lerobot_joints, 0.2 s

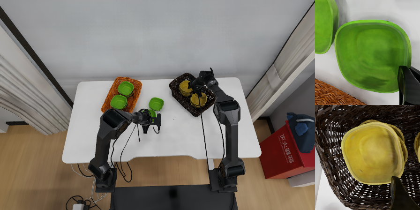R joints 7 132 -108 13 53 67, 512 -175 132, 25 21 -95, -86 -40 -31, 27. L joints -39 118 -56 47 22 11, 326 108 48, 34 2 -94, -94 4 -34, 2. Camera -188 31 1152, 50 1 -87, 0 -100 -1
{"right_j1.pos": 6.9, "right_j2.pos": 131.6, "right_j3.pos": -107.5, "right_j4.pos": 13.0, "right_j5.pos": 52.6, "right_j6.pos": 67.4, "right_grip.pos": 27, "left_j1.pos": -39.3, "left_j2.pos": 118.0, "left_j3.pos": -55.8, "left_j4.pos": 46.6, "left_j5.pos": 22.3, "left_j6.pos": 10.8, "left_grip.pos": 2}

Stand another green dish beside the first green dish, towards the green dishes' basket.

{"right_j1.pos": 6.9, "right_j2.pos": 131.6, "right_j3.pos": -107.5, "right_j4.pos": 13.0, "right_j5.pos": 52.6, "right_j6.pos": 67.4, "right_grip.pos": 27, "left_j1.pos": -38.8, "left_j2.pos": 118.2, "left_j3.pos": -56.3, "left_j4.pos": 46.8, "left_j5.pos": 22.0, "left_j6.pos": 10.4, "left_grip.pos": 0}
